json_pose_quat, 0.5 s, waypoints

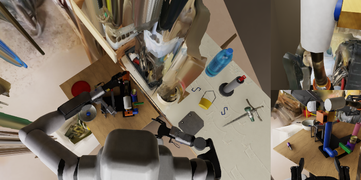R 203 -87 71, 34 90 -26, 94 -35 0, 70. L 461 59 148, 55 -82 19, -5 -26 -96, 37. Camera 46 10 1223, 30 -1 -95, 3 -100 1
{"right": {"position": [0.203, -0.087, 0.071], "rotation": [0.346, -0.652, -0.453, -0.499], "gripper": 0.070}, "left": {"position": [0.461, 0.059, 0.148], "rotation": [0.153, -0.241, 0.588, -0.757], "gripper": 0.037}}

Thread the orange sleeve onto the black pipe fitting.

{"right": {"position": [0.203, -0.088, 0.071], "rotation": [0.346, -0.652, -0.454, -0.499]}, "left": {"position": [0.440, 0.058, 0.148], "rotation": [0.125, -0.277, 0.592, -0.746], "gripper": 0.000}}
